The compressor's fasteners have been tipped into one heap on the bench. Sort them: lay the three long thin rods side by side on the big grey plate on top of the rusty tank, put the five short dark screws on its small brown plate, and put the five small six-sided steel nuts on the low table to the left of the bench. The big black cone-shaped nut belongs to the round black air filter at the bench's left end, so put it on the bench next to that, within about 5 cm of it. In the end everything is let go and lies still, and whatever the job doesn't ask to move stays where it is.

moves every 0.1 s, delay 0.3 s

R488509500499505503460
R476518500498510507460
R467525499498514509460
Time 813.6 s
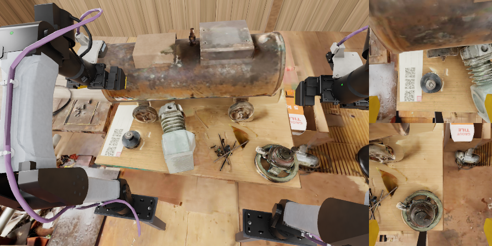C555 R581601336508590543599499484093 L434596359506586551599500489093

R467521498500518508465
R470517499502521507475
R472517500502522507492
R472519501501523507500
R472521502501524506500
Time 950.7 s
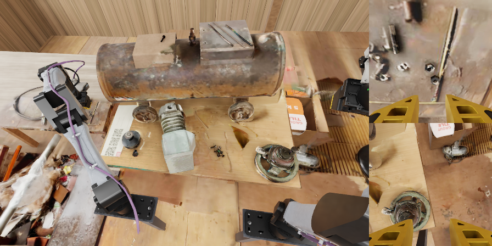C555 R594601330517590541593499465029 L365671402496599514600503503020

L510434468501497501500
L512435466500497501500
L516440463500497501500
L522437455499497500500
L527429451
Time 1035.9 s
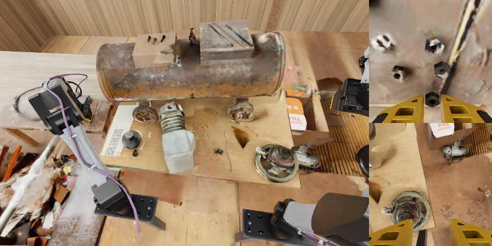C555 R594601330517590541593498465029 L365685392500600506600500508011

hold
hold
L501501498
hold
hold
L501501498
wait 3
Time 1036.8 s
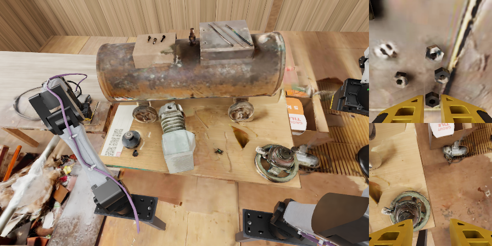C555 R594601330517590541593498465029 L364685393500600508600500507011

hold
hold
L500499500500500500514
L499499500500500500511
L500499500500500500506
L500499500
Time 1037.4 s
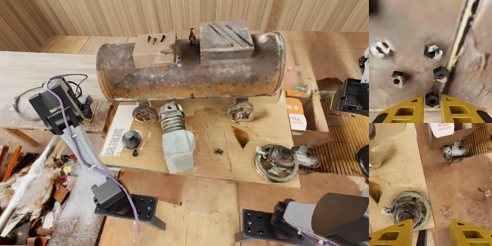C555 R594601330517590541593498465029 L365685393500600507600499507013

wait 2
L499494502501500501500
L498489503
L496480505503500503500
L495470507505500504500
L495456503506498505507
L495442499507496505507
L499427488507493505514
L503421478506490504510
L511423466504488502509
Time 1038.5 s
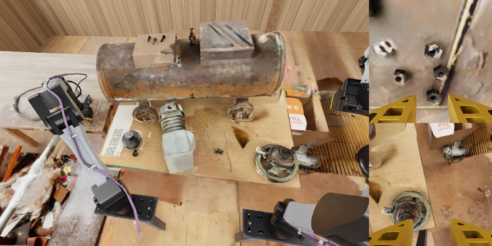C555 R594601330517590541593498465029 L365683393499600509600500507026

L513429459502486501505
L517436453501485500500
L521441451501485500500
L527445450501486500500
L531447450502487501500
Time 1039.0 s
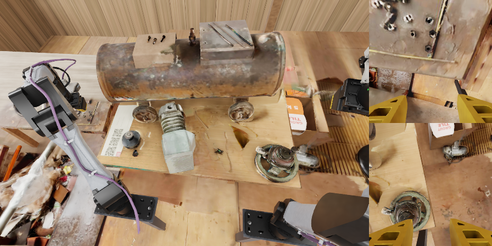C555 R594601330517590541593498465029 L368657386494599516599504515042

L531455455502489501500
L530463460502490501500
L529471466501491501500
L532477467501493500500
L535479469501494501500
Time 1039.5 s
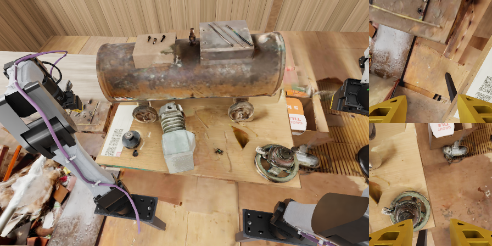C555 R594601330517590541593498465029 L379639369492598518596503527042

L537479469501495501500
L537480470502496501500
L537483470502497501500
L538486471502498501500
L540489473502499501500
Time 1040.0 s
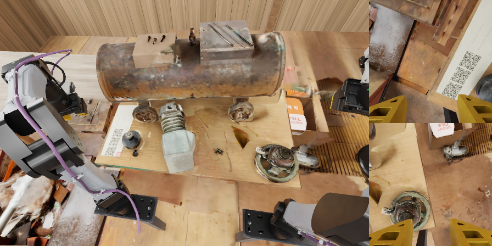C555 R594601330517590541593498465029 L392631358491598520595502531042

L541490476502501501500
L541492477502501501500
L540491480502503501500
L540492482502504500500
L539492484502505500500
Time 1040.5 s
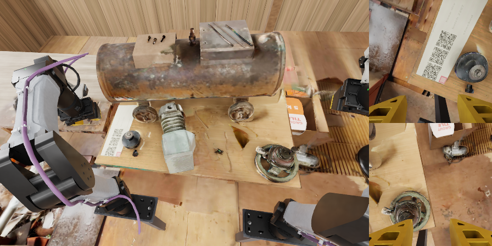C555 R594601330517590541593498465029 L409627349493597525597501526042

L539491487501507500500
L539490490501508500500
L539489493501508500500
L538487496501508500500
L537483500502508500500
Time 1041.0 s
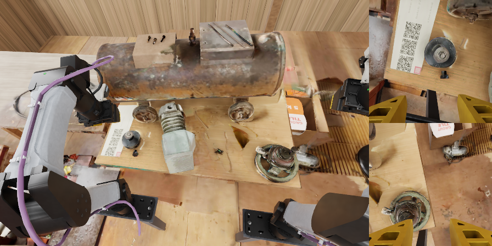C555 R594601330517590541593498465029 L428625345499596528599498511042

L535479503503508500500
L535480507503507500500
L536483507501507500500
L536485507501507501500
L537486508501506501500
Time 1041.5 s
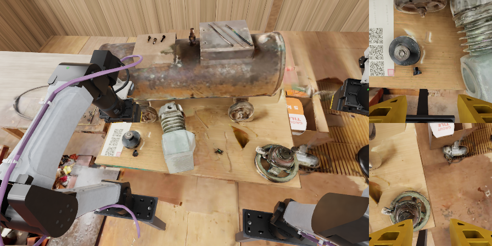C555 R594601330517590541593498465029 L448621344508596527599495490042

L537487507501506501500
L536488507501505501500
L536491506501504501500
L537493506502504501500
L538494505502504501500
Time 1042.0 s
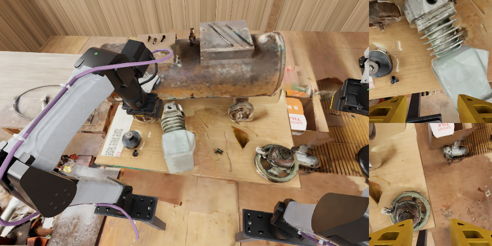C555 R594601330517590541593498465029 L466619346514596523596492473042

L539497506502503501500
L539499506502502501500
L539501505502502501500
L539504505503501501500
L540506505504501500500
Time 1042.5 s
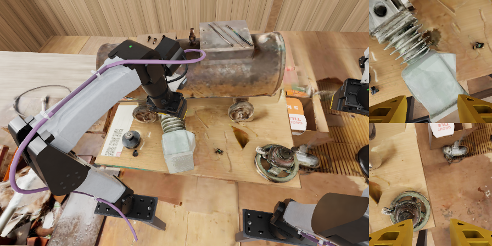C555 R594601330517590541593498465029 L484619345517597517592491461042

L540507506504500499500
L540511506505499499500
L540514506505498498500
L540516505505498498500
L538520504504497498500
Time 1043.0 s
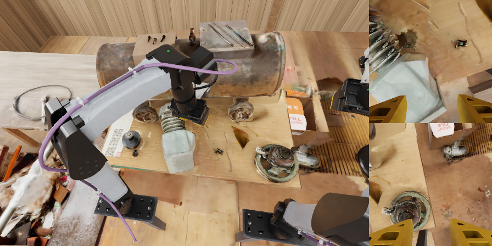C555 R594601330517590541593498465029 L499625342515598511588492454042

L536524504504496499500
L534526503504496499500
L529531501504495499500
L525536500504494500500
L520538499503494501500
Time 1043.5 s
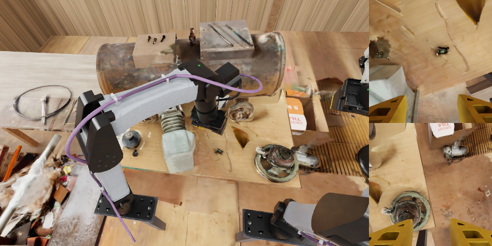C555 R594601330517590541593498465029 L513635338515599509587491452042

L516528503504494500500
L512524505504494500500
L509521506505494499500
L507522506505495500500
L505518506504496501500
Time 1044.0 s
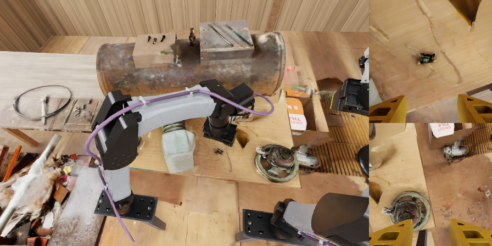C555 R594601330517590541593498465029 L521648334514599507588491453042

L504516507504496501500
L503514508504496500500
L501514507504497501500
L501515507504497501500
L502514507504497501500
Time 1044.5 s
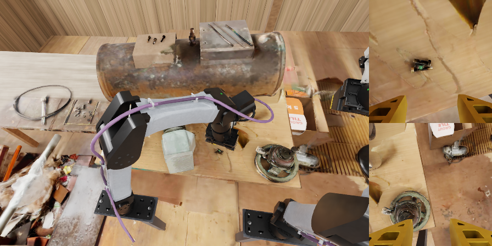C555 R594601330517590541593498465029 L523654334514599508589490456042

L501514507504497501500
L501514507504498501500
L501511507504498501500
L501508507504498501500
L501506507504498501500
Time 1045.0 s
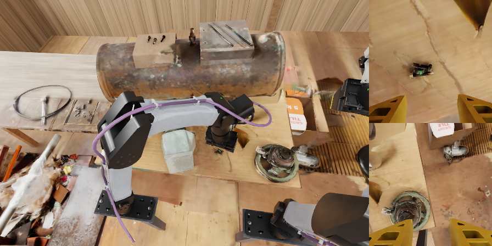C555 R594601330517590541593498465029 L523658334515599508589490456042

L500505506504498502500
L499505506504498502500
L499505506504498502500
L499505505503498502500
L499503503502498501500
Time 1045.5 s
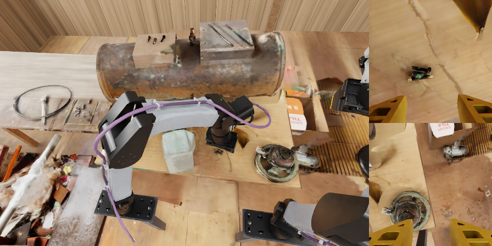C555 R594601330517590541593498465029 L523659334515598509589490456042

L499502502
hold
hold
hold
hold
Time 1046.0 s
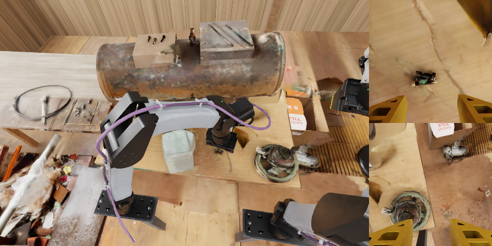C555 R594601330517590541593498465029 L523660335513598512590493458042

hold
L499508499498500503500
L498515499497500505500
L497520499497500506500
L498518499497500505500
L500509501
L501506501499500502500
L501506501
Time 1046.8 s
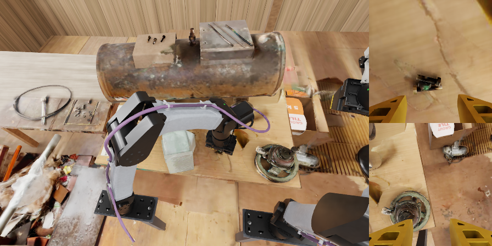C555 R594601330517590541593498464029 L522666335508599509591496458042

L500508500499500502500
L501506501
L500506500499500502500
L500506500
L500505500499500502500
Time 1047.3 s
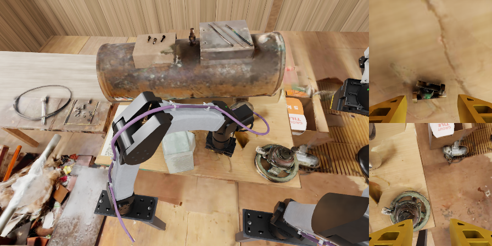C555 R594601330517590541593498464029 L521669335506600508591498458042

L500505500
L500503500
hold
hold
hold
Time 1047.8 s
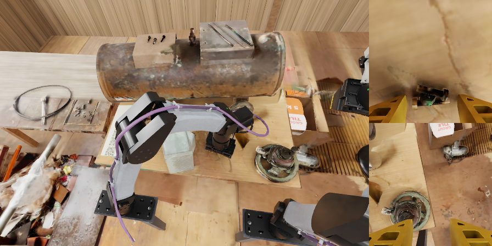C555 R594601330517590541593498464029 L521671335504600507591499458042

hold
L500501500499500501495
L500500500499500501495
L500500500499500501494
L501500500499500501494
L501500500499500500494
L501500499499500500494
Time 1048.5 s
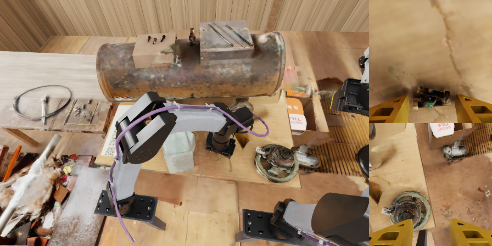C555 R594601330517590541593498464029 L521671335503600508591500458037

L500500499499500500494
L500500499499500500495
L500500499499500500495
L499496496499500500507
L498492494
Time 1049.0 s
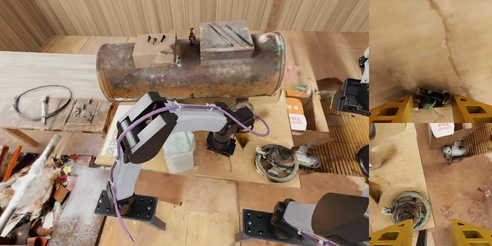C555 R594601330517590541593498464029 L521671335503600507591500458031

L500482495501500497500
L502473496503500494500
L502453497504501492500
L501434499505501490500
L499433500504500491500
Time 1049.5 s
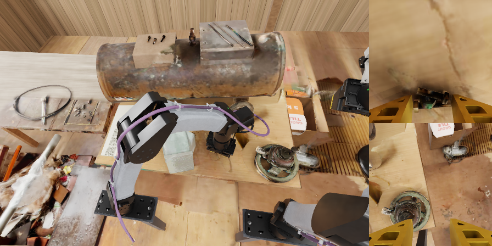C555 R594601330517590541593498464029 L521671335503600507591500458031

L499441501504500492500
L497461500502500495500
L494476497
L496481498
L499481499502501496500
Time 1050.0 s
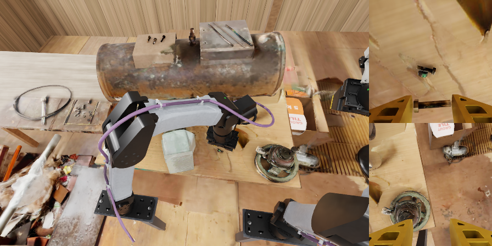C555 R594601330517590541593498464029 L522657335510599511591496458031

L500481500502501496500
L500480500502501495500
L500481500502501496500
L501485500502501496500
L501493500
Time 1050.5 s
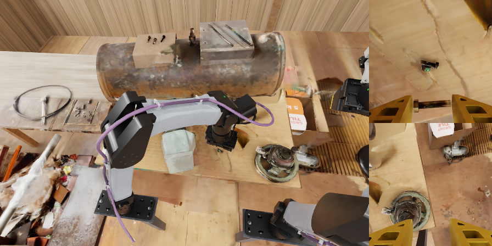C555 R594601330517590541593498464029 L521656334509599510591497458031

hold
L501502500
L501502500
L500502500
L500502500
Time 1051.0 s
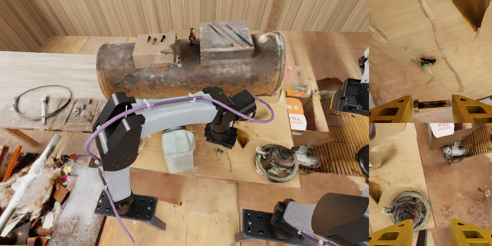C555 R594601330517590541593498464029 L521651334513598512590494458031

L500502500
L500502500
L500502500
L500502500
L500502500
L496489505501500499500
L492475509502500497500
L484456517504500495500
L478439523506499492500
L473431528508499492500
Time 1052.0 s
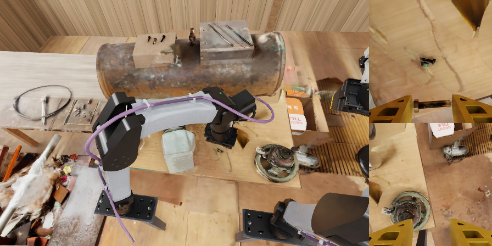C555 R594601330517590541593498464029 L521651334512598512590494457031

L469433529508500493500
L466441530507500496500
L465448531507499497500
L465450532507499498500
L465449532508499498500
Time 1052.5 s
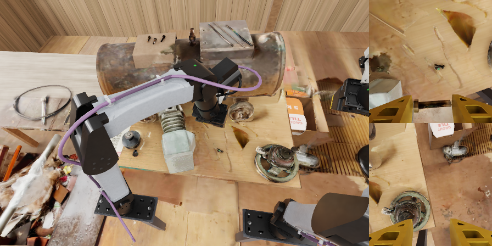C555 R594601330517590541593498464029 L513629345523595521590488458031

L465446532509499497500
L465447532510498497500
L464450530511498498500
L465453530511499499500
L464458532512499500500
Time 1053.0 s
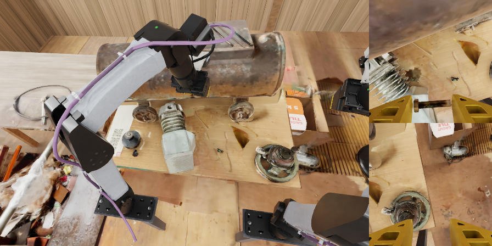C555 R594601330517590541593498464029 L500608360526591533591488461031

L464462536513498501500
L468476538510498502500
L473486539509499503500
L477491539508499503500
L482501540506500504500
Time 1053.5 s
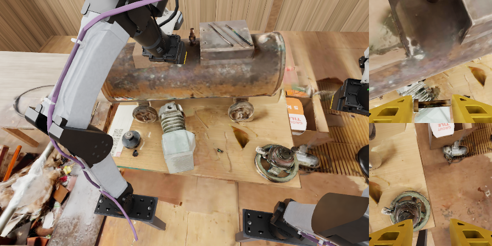C555 R594601330517590541593498464029 L485586372528581552593491464031

L487505540505500503500
L491510538503500503500
L494508536503500502500
L497503530504500500500
L500503523503500500500
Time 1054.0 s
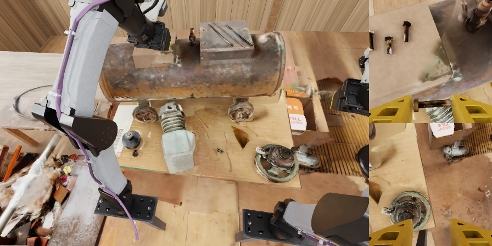C555 R594601330517590541593498464029 L475583383523578558594497466031

L502505518
L504508518502500500500
L504511518501500500500
L504513519500500500500
L505514520
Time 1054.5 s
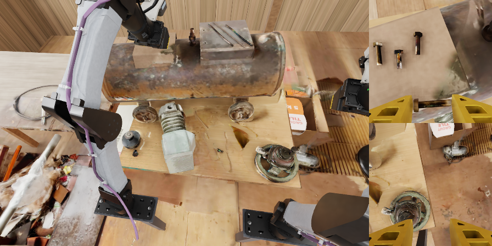C555 R594601330517590541593498464029 L473586390521579558594500466031

L505515520499499500500
L504513519
L504510517
L503508516
L503507516
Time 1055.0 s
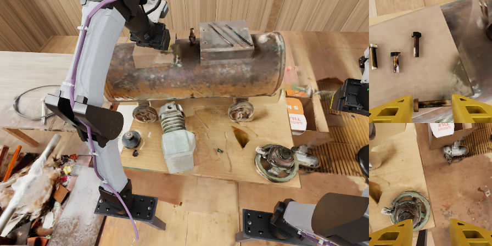C555 R594601330517590541593498464029 L474588391520581556594500466031

L503507515
L503504514
L502504514
L502503513
L502502513
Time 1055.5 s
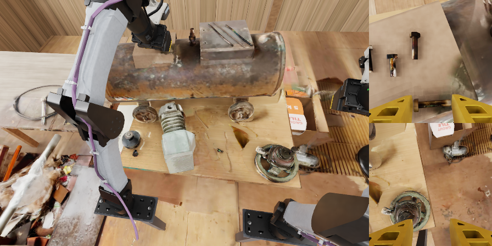C555 R594601330517590541593498464029 L474590392520581555594501466031

L502503512
L501503509
L500504507
L500504504
L500503502
